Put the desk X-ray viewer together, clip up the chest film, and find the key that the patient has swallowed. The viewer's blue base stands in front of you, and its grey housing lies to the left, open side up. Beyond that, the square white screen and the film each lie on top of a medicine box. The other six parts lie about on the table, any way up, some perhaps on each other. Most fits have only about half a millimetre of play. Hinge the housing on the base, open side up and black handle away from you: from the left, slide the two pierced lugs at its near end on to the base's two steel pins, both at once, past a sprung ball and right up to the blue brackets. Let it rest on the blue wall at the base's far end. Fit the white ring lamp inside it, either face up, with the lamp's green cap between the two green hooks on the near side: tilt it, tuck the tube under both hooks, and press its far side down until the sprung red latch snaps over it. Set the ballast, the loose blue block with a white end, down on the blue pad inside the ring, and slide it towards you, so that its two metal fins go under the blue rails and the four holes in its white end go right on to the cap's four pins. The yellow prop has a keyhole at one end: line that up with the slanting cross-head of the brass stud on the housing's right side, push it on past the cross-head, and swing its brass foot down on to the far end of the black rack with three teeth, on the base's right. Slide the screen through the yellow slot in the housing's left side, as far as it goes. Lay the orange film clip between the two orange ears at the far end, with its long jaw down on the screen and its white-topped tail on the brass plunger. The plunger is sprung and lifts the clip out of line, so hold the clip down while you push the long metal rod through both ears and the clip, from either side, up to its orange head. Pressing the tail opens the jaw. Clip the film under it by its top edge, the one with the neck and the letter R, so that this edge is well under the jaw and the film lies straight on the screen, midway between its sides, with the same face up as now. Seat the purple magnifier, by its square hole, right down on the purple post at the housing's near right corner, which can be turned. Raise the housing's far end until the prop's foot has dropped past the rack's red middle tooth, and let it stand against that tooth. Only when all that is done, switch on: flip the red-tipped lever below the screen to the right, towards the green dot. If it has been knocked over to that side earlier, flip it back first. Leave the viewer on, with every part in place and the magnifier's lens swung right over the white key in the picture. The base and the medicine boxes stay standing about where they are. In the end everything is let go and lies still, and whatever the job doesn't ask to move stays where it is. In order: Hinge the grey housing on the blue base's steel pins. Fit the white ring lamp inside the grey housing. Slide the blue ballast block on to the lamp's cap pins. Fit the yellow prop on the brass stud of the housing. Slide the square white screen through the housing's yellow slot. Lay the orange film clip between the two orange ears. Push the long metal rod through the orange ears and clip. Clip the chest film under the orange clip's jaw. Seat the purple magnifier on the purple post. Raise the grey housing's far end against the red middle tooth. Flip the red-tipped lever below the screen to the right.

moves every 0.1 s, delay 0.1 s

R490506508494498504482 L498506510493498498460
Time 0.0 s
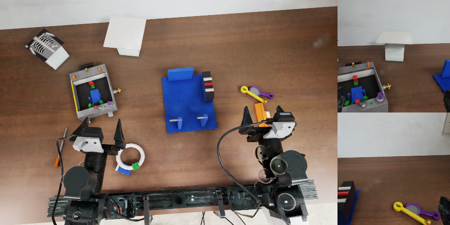C572 R568652304498510599600503501093 L450653295506509599600500494093

R480512516488497507482 L496511520485497497460
R472517518482496510492 L494515526479495496475
R471510515483499511500 L493501528483493495492
R469500511486501511500 L491490531487491494500
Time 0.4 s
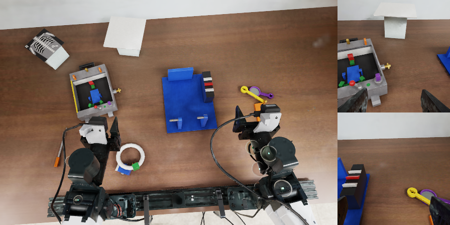C572 R560661307491528596599507508076 L451663300505533594600497495048

R466499508486503510500 L489490532487490495500
R479495506492505508500 L491486525494492496500
R479495501493506505500 L490487524494491497500
R475497496492505503500 L490488526493491497500
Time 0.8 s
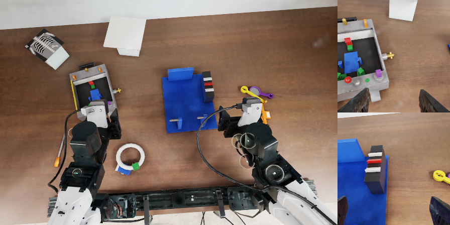C572 R549666308486546588599513509076 L449667307502552586600493502047

R473493497494504503500 L490488526493491498500
R475493493495506501500 L490488527494491498500
R474494488496506499500 L489490528493490498500
R473491488498506499500 L489490529493490498500
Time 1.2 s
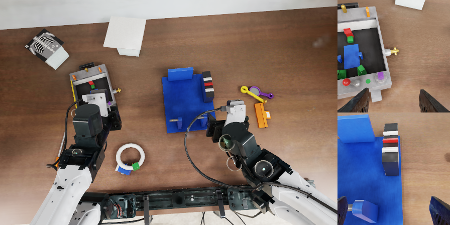C572 R539670303486558580599510510076 L448670312498565576599493508047

R476489484502506499500 L489491530492490499500
R478489480504505498500 L489492531492489499500
R481488481506505499500 L489491530493490500500
R485489486507506500500 L488493533491489500500
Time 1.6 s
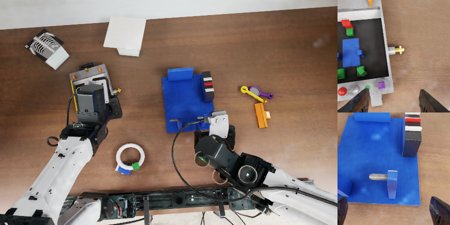C572 R530672294488564576599502514076 L447674319495577564599494516047

R487490490508506501500 L487496537489488500500
R490494502508505502500 L487499539491488501500
R493496513507505503500 L487500535494490501500
R497498517506504503500 L487499528497491501500
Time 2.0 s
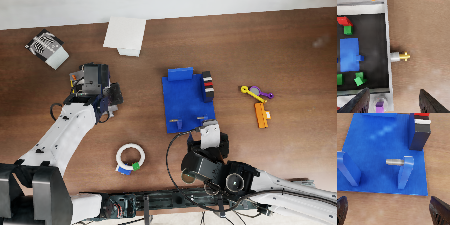C572 R525673290490562578599500513076 L446678326491587548597497524047

R503500511504503499500 L488499524500493501500
R506501505502502497500 L489498520503494502500
R506501503502501497500 L490498517503495502500
R505500503502501498500 L490496518504496502500
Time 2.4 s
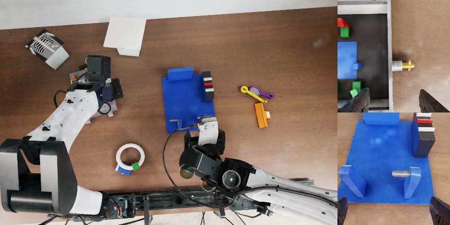C572 R523672293489559580599503512076 L445682330489590542596499527047

R505500502502501497500 L490496518505496502500
R504500502502502498500 L490495519505496502500
R504500502 L490495517504496502500
R503500502 L490495516504497502500
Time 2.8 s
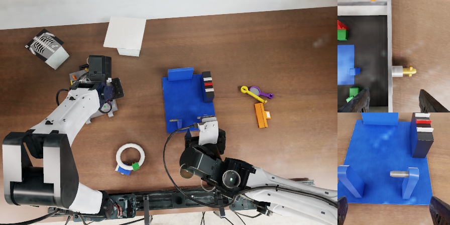C572 R524673293490559580599501511076 L444685332488590542596499528047

R502499501 L491491516505497501500
L491489515505497501500
L492489514505497501500
L493489514505497502500
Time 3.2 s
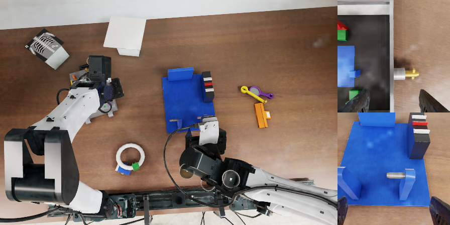C572 R525673293492558581599500510076 L443686332488590542596499529047

L494489514504498502500
L493489514504497502500
L494491511504498501500
L495495506502498501500
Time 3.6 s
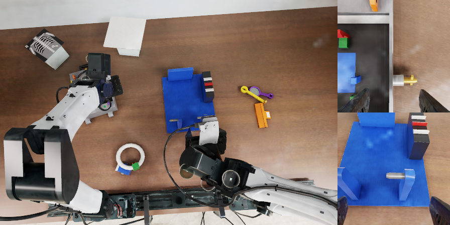C572 R525673293492558581599500510076 L443684335487589544596499529047

L497498502
L499498502
hold
hold
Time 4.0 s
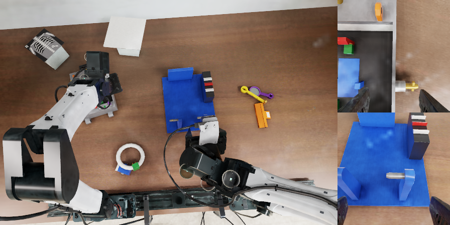C572 R525673293492558581599500510076 L442683336486588545595500531047

hold
hold
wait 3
L499508504
L498514507
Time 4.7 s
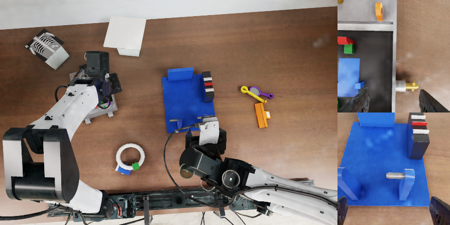C572 R525673293492558581600500510076 L442683336486588545595500531047

L497517509
L497513508
L498509508
L498506508502501500500
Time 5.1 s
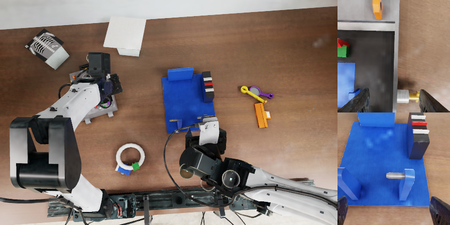C572 R525673293492558581600500510076 L441689338485589544595500532047

L499506507
L499507505
L499508505
L499508505
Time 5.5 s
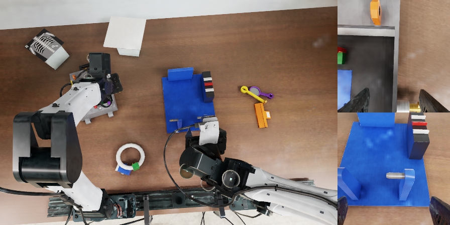C572 R525673293492558581600500510076 L440691340485588545595500533047

L500505504
L501502503
L501499503
L501499503
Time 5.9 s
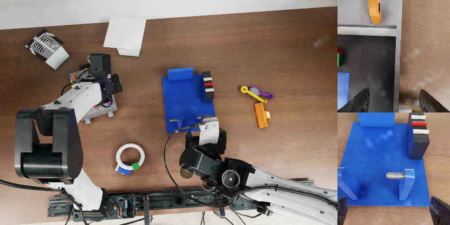C572 R525673293492558581600500510076 L440693340485588544594500533047

L501499503
L501499503
hold
hold
hold
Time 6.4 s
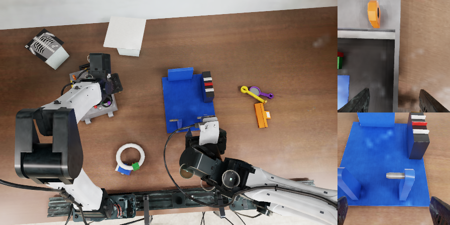C572 R525673293492558581600500510076 L440692341485588545595500532047

hold
L501503501
L500505503
L499507504
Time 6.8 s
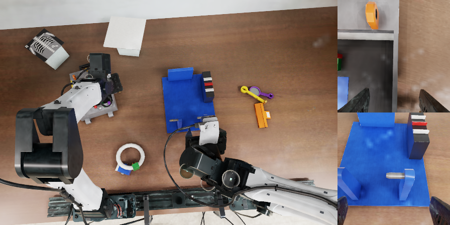C572 R525673293492558581600500510076 L440693341485588545595500531047

L500505502
L501502501
hold
hold
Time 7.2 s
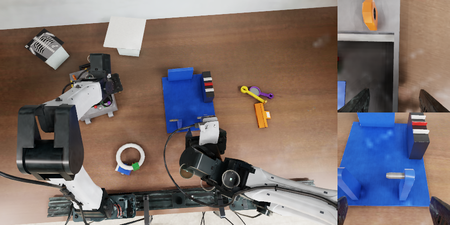C572 R525673293492558581600500510076 L439694342485588545595500531047

L501500501501500500460
L501500501501500500460
L501500499500500500477
L501501498499500500495
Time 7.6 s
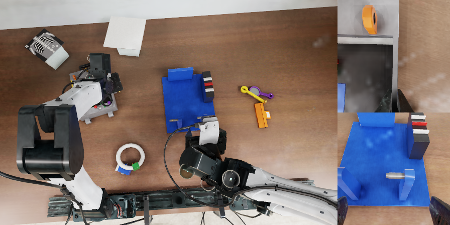C572 R525673293492558581600500510076 L439694343485587546595499531004

L501501498
L501501498
L501478499501500500496
L501455500502500500496
L509446500503500500496
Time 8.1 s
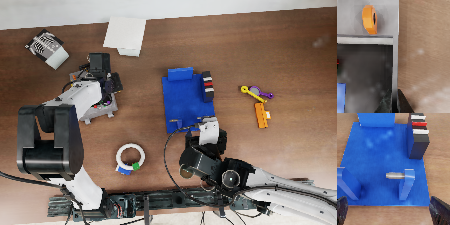C572 R525673293492558581600500510076 L439694341486589543595500531004

L517439504507500501496
L526439511510500502496
L535441511511502502496
L532448510510501503496
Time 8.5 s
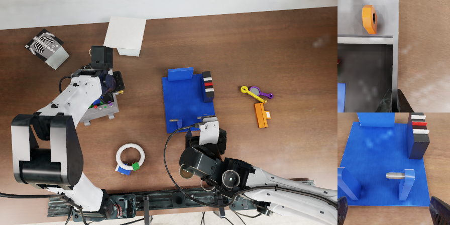C572 R525673293492558581600500510076 L446685338488592538596500528004

L529450508510500503496
L528449507511499503496
L530446507512499503496
L520451509513498503496
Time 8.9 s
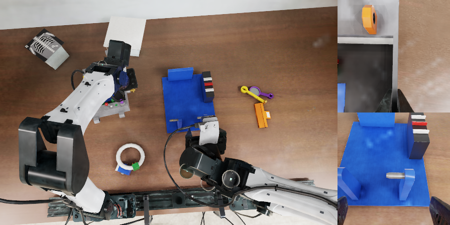C572 R525673293492558581600500510076 L458679337491592538597501523004

L520451510513497503496
L523453506512497503496
L531451506512498503496
L523456507512498502496
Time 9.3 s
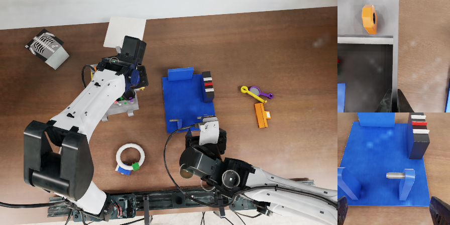C572 R525673293492558581600500510076 L468673336491591540598501520004

L523459507512498502496
L525462504511498503496
L531462504511499503496
L524467506511499502496
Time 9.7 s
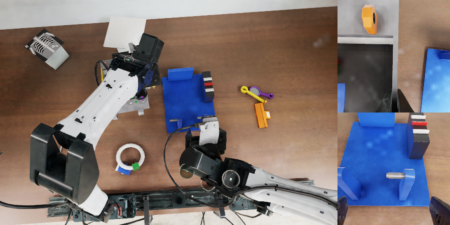C572 R525673293492558581600500510076 L479667336492590543599501517004

L524474505510498502496
L526480503508498503496
L532479503509498503496
L525480504509499502496
